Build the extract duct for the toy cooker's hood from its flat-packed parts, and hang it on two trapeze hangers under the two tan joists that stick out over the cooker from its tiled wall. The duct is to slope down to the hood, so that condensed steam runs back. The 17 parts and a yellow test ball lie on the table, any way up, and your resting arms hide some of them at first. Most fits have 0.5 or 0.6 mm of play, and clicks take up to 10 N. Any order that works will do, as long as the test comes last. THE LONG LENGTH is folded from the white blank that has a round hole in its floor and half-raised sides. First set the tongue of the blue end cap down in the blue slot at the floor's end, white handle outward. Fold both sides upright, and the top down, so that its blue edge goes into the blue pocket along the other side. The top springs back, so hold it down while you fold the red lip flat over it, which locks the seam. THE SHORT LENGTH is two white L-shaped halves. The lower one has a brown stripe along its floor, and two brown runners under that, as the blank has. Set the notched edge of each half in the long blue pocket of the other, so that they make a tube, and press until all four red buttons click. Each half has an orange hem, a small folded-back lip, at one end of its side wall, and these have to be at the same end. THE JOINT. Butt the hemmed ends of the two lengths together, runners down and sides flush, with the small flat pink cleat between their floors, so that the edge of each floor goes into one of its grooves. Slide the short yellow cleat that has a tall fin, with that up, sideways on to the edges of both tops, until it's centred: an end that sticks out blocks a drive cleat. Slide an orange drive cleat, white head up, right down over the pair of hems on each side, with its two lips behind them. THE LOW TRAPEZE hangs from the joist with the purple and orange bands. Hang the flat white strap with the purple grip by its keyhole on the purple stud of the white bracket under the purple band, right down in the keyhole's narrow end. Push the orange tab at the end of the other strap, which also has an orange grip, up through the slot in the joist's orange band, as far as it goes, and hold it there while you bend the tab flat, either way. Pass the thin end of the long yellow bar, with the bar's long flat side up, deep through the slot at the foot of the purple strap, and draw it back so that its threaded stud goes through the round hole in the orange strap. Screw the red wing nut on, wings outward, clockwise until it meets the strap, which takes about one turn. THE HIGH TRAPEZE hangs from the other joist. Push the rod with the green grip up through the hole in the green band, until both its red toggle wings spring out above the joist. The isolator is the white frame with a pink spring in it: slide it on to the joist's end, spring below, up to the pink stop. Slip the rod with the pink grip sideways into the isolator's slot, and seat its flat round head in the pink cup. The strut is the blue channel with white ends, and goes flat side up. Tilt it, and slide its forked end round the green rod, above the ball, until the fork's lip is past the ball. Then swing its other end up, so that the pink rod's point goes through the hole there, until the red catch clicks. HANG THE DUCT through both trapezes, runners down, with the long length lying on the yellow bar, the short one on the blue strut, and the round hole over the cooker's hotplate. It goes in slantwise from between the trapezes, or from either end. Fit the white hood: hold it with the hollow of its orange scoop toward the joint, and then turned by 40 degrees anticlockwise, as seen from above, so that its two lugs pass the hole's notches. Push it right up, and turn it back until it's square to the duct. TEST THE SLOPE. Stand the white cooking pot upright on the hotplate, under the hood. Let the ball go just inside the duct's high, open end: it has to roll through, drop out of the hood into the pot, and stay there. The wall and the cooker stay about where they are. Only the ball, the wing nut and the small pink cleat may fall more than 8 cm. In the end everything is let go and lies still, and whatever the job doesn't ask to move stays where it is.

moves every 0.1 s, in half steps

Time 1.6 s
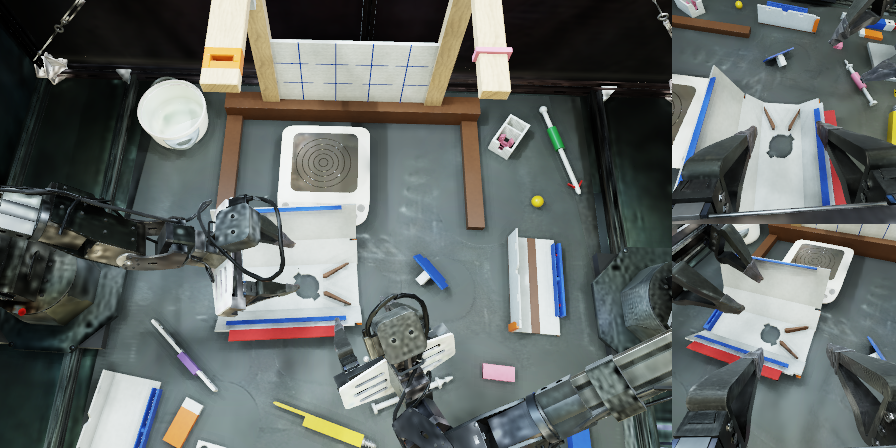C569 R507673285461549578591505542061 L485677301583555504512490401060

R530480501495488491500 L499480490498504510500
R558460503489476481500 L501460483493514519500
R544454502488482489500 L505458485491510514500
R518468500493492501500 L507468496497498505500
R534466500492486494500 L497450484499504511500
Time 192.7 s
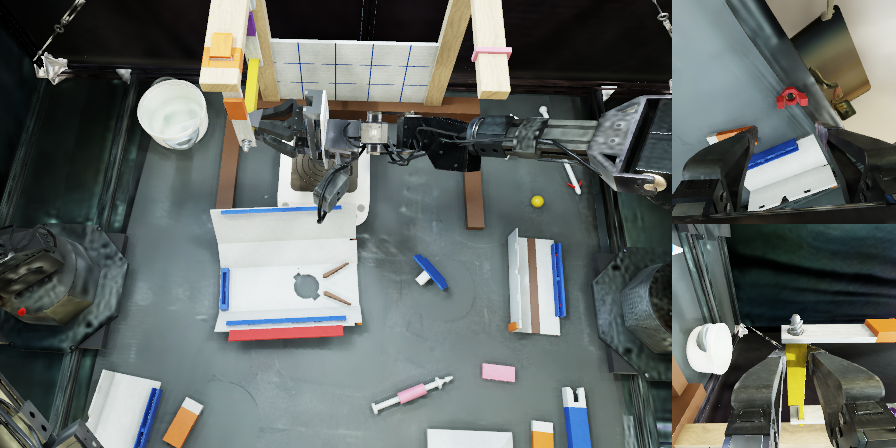C569 R466653345400502506497400497017 L442693225497600501442499419059

L501502486502506496500
L501498492
L502494499
L503492500
L503492503
L503492503
L503492503
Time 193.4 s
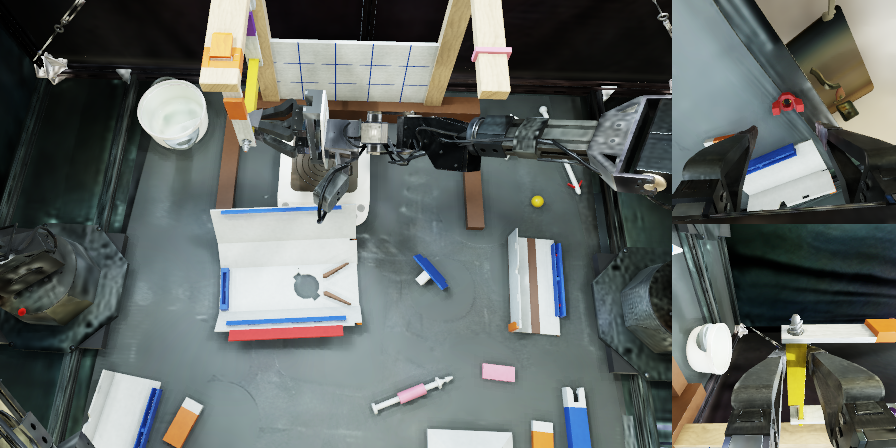C569 R466653345400502506498400497017 L442694224498600502441500419059

L500494503
L501492502
L498492501
L500494503
hold
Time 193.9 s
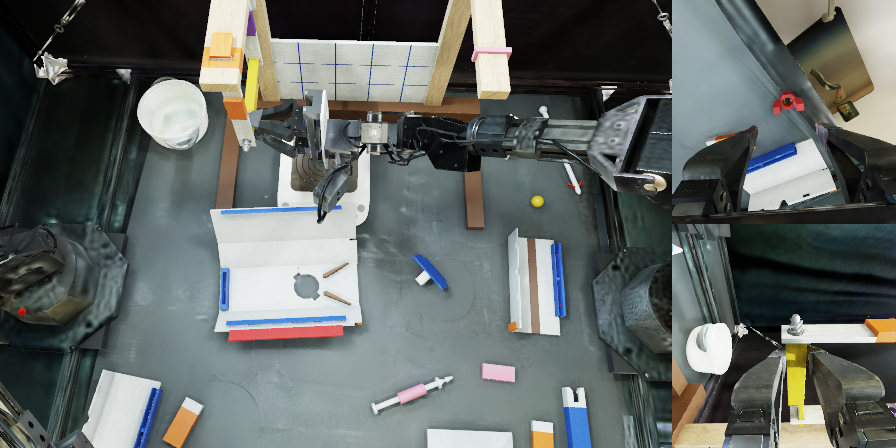C569 R466653345400502506498400497017 L443693224499600501441500419059

hold
hold
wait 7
L500518497500498500500
L503534492500494500500
L503532495
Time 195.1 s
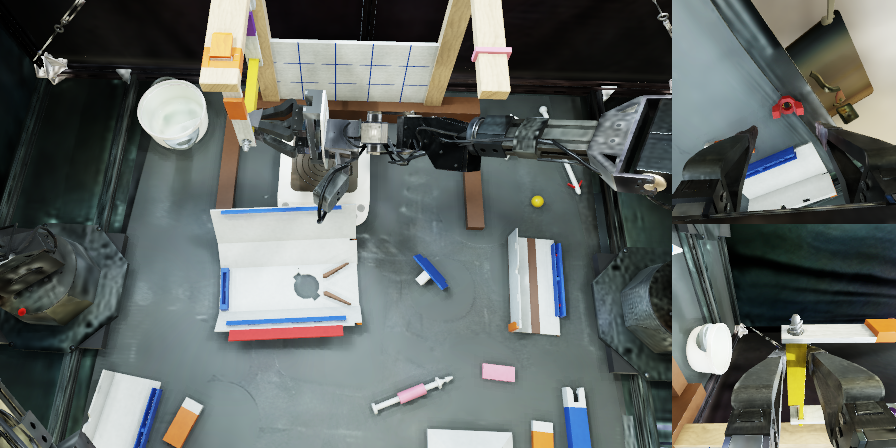C569 R466653345400502506498400497017 L443694223499600500441500419059

L500536494501494502500
L500538494504494502500
L500538494504492502500
L499528496
L500524497
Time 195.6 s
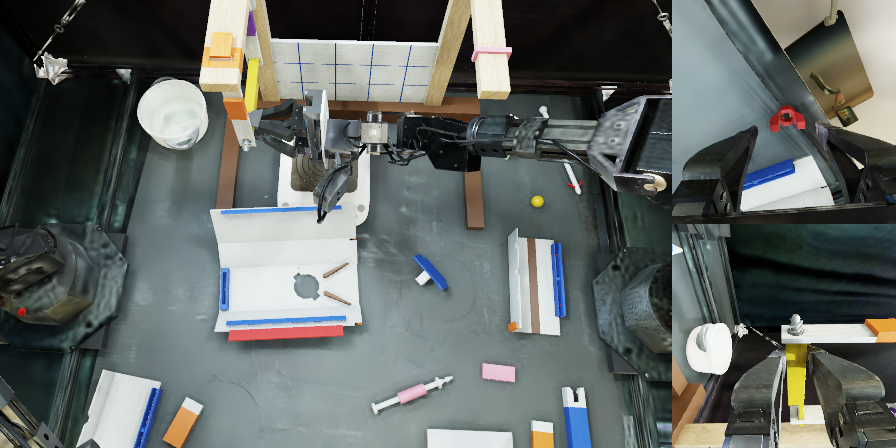C569 R466653345400502506498400497017 L443700222499600501444501417059

L500524497
L500524497
L499524498
L500526500
L498524501
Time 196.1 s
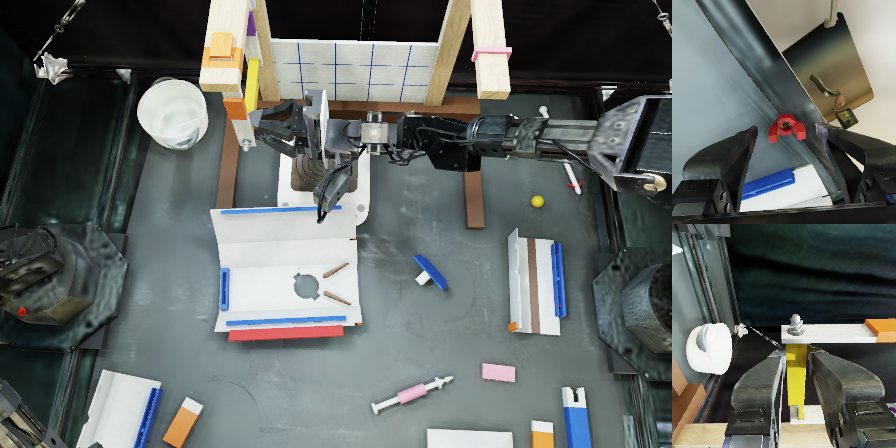C569 R466653345400502506498400497017 L444703222499600501444500417059

L498520501
L497514503
L497512503
L498510501
L497510503
L497510503
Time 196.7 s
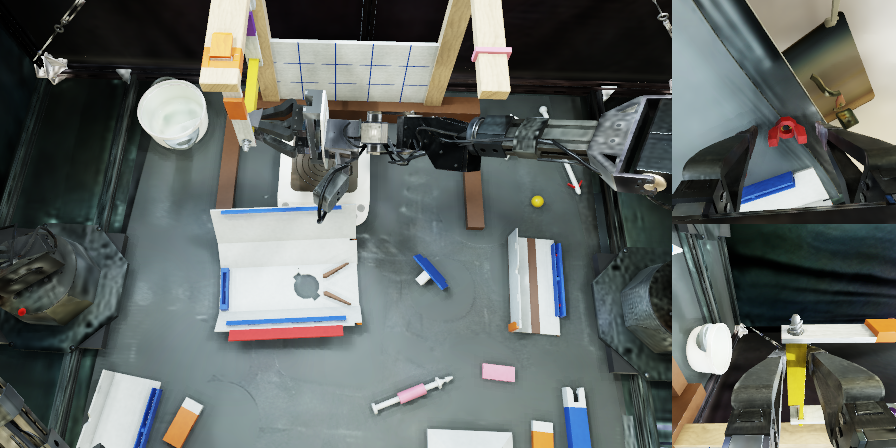C569 R466653345400502506498400497017 L444705222499600501444501417059

L498506501
L499504498
hold
hold
hold
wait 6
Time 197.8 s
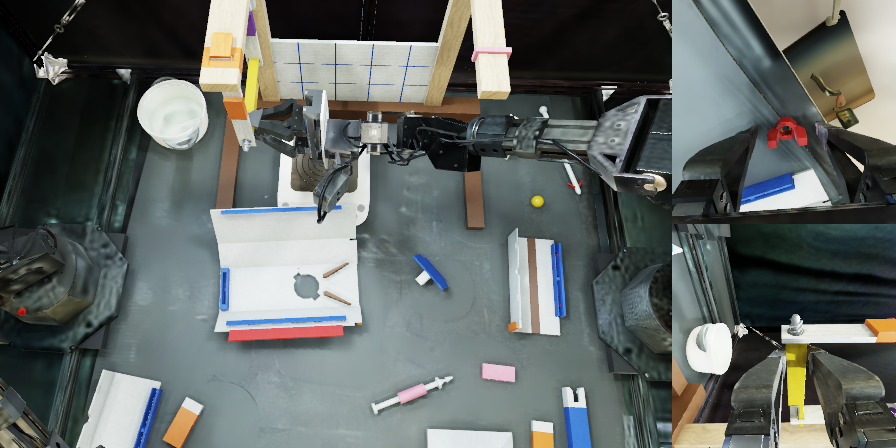C569 R466653345400502506498400497017 L443706222499600502445501417059

L502498499499500498462
L500500500500500500462
L501500502500500500476
L500498500498500501490
L500498500500500500490
L500500500500500500490
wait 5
L500474503
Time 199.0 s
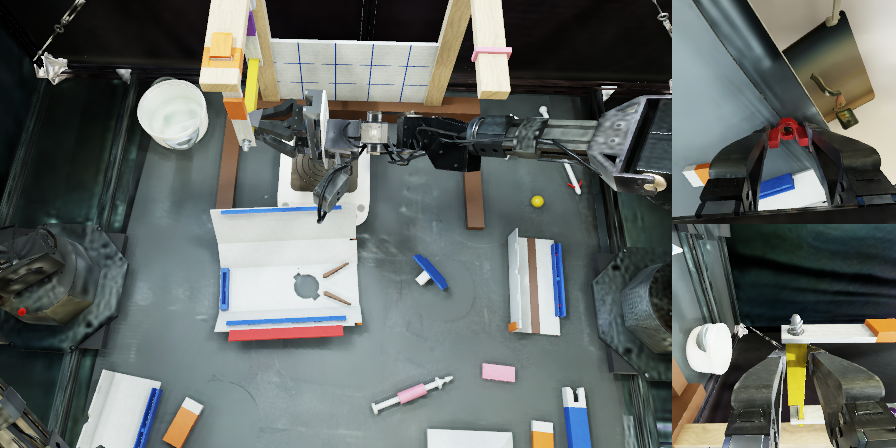C569 R466653345400502506498400497017 L443706222498600502445501417033

L502450506
L507442518501490489490
L515444529502482477490
L518456545505476472490
L517466556506474471490
